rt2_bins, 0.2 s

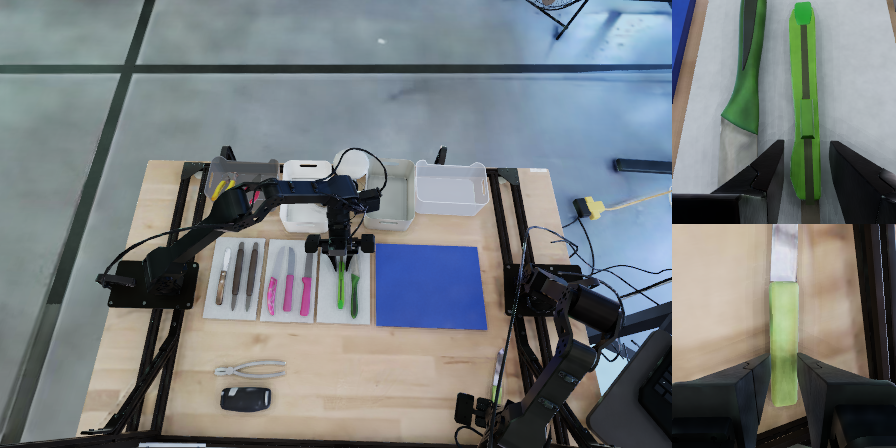R -286 -340 18, 12 -26 -96, -23 -95 22, 21. L 56 17 21, -65 -7 -76, 2 99 -11, 24. Camera -290 25 1024, 43 1 -90, 2 -100 0

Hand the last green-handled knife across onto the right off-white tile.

0 128 139 145 128 128 128 255 128 129 141 129 128 129 171
